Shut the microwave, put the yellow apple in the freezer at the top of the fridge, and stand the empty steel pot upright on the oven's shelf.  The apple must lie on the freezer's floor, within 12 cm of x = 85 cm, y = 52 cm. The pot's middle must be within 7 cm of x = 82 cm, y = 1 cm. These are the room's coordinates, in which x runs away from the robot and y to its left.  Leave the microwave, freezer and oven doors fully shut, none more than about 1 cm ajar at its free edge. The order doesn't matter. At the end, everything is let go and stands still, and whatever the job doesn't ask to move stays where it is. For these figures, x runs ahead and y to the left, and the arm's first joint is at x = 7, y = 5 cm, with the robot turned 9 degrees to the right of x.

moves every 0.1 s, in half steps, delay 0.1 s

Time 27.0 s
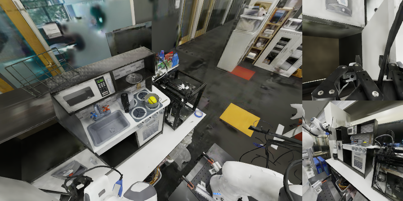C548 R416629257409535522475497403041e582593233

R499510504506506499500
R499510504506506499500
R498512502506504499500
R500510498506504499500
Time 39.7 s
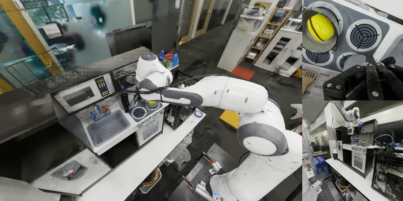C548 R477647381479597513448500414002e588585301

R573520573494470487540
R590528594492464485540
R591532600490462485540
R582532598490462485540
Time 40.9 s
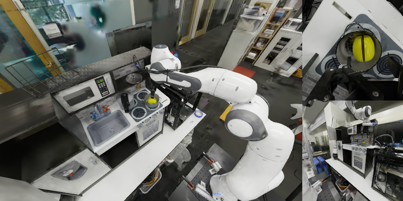C548 R501653402489599499479497402070e589591314

R499504508
R501504510
R501502508
R503500506
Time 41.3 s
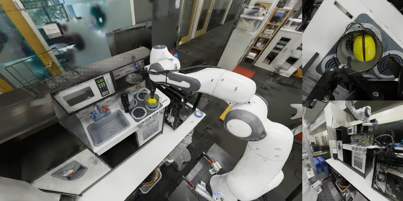C548 R500653403490600500480498402070e588592314

R502500502
hold
hold
hold
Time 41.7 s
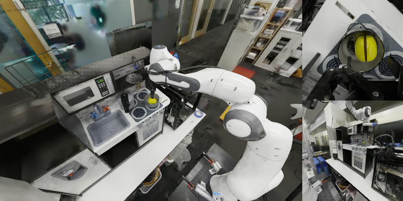C548 R501653403491600501480499402070e588592315

R494520501500500498500
R486542502499498496500
R482562502499496494500
R478574505499496494500
R483566506
R487556508
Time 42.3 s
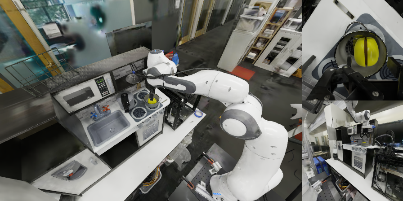C548 R499661403495600499482498402070e586594316

R493544507
R499536504
R500524500
R502516498
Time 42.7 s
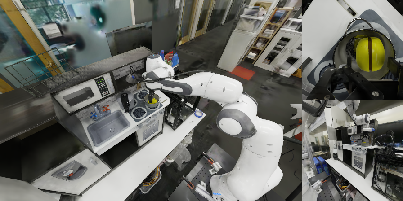C548 R498667404495600499482498402070e585596318

R502508498
R502506498
R502506498
R502506498
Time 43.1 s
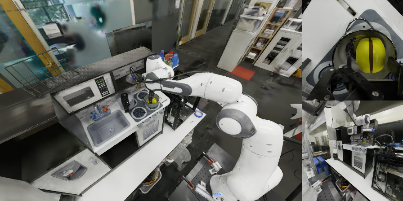C548 R497669404495600499482498402070e585596318

R504504497
R506500497
R507498495
R505496495
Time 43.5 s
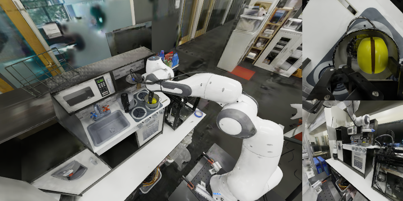C548 R497670404494600500482499402070e585596318

R504496497
hold
hold
hold
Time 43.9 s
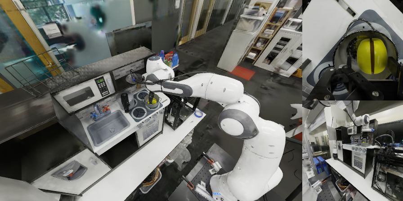C548 R498669404495600500482499402070e585595317

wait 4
R495506495
R495510491
R495516493
R495520493
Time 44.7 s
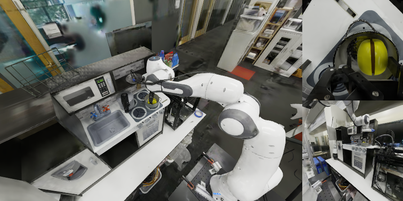C548 R498670404495600500482499402070e585595317

R498522498
R499522504
R501522508
R500524512
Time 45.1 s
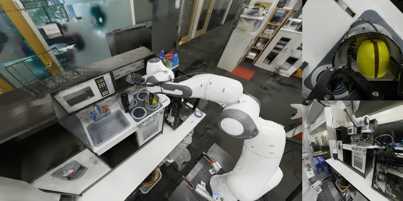C548 R498673403495600500482499402070e586595317

R500526514
R498528514
R498522512
R497516510
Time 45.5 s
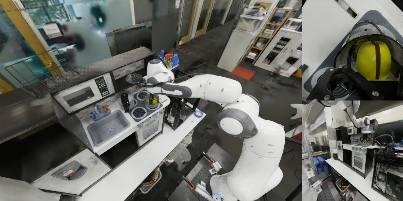C548 R498675404494600500481499402070e586595318

R497516510
R497516508
R497516508
R497516508
R499516508
R499516508
R499516508
R499516506
R499504506500498498494
R499494504500498498494
R499494504
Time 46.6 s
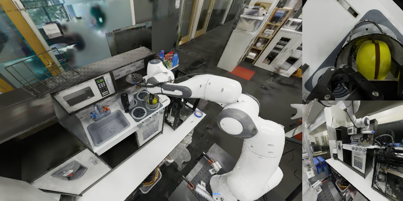C548 R498675405494600501481500402066e586595318

R498494502
R498498502
R498500500
R498504500
R498508500
R498512500
R498516500
R498516500
R498516500
R498516500
R498516500
R498516500
R498516500
R498516500
R498516500
R496506501501498506500
R496498501502498514500
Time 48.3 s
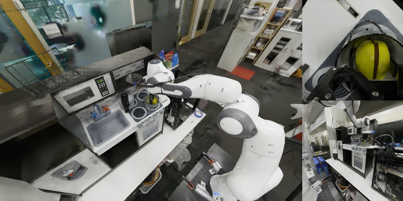C548 R498675405494600501481500402064e586595318

R498498498504498526500
R501496492503498534500
R508496485500498530500
R513496480501498522500
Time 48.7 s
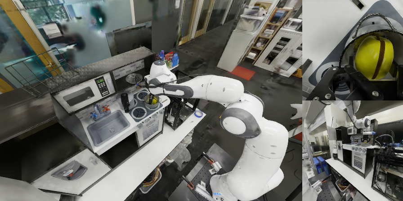C548 R496676408482598504481500402064e588594317

R509496477500496514500
R504498473499496508500
R503500475499496506500
R501500478499496504500
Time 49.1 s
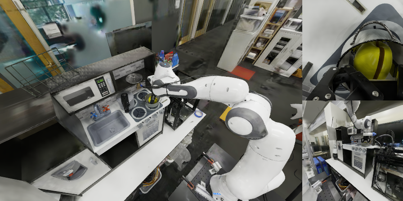C548 R497677407476597505480500402064e591591315

R501498482499496504500
R501498482496496503500
R501498480496496503500
R501498480496496503500
